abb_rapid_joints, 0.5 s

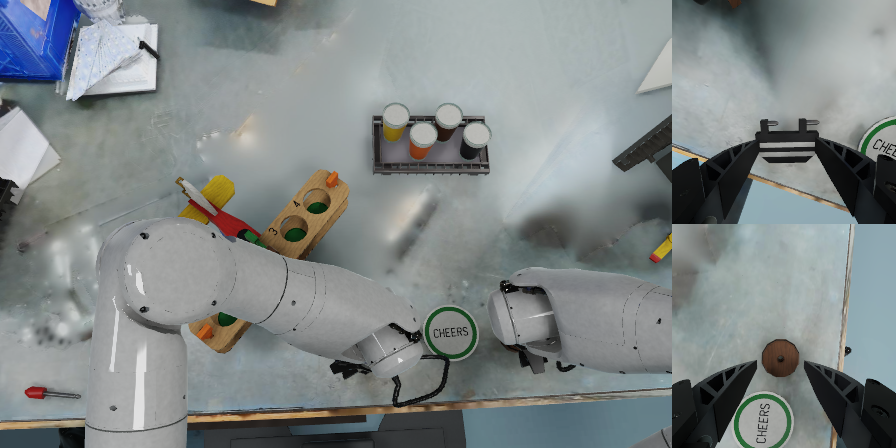R joints 53 -43 -89 -133 -144 -41 -32, 255 -315 70, 3 -25 -97, -99 -13 0, 59. L joints -19 -94 37 -109 146 -28 42, 232 -62 33, 0 0 -100, 40 -91 0, 71. Camera 120 6 1026, 34 -2 -94, -5 -100 0
T_ROB_R: MoveAbsJ [53.4,-42.9,-88.6,-133.0,-144.2,-41.3,-31.8], vmax, fine, tool0;
T_ROB_R: g_MoveTo 59.3;
T_ROB_L: MoveAbsJ [-18.7,-93.8,36.8,-109.4,145.6,-27.7,42.1], vmax, fine, tool0;
T_ROB_L: g_MoveTo 71.1;

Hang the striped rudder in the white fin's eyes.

T_ROB_R: g_MoveTo 59.8;
T_ROB_L: MoveAbsJ [-18.8,-92.4,36.1,-108.9,143.6,-27.4,42.6], vmax, fine, tool0;
T_ROB_L: g_MoveTo 30.1;
